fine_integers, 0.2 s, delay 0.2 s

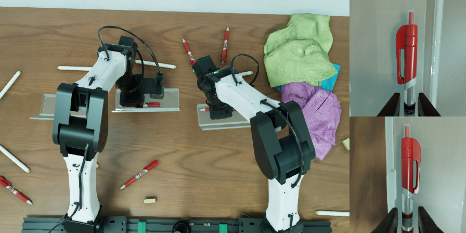R 376 -127 21, 12 -25 -96, -99 -10 -9, 18. L 386 140 20, -16 -25 -96, -98 -3 17, 17. Camera 37 40 930, 32 -2 -95, 1 -100 2
37586,-12688,2101,22224,-20264,3926,1756,38574,13959,2018,20630,-19621,750,1704

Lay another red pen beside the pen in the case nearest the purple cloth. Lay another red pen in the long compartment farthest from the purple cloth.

42062,-13099,9536,24662,-18259,4774,1650,37678,13351,10664,21313,-19615,1448,1556
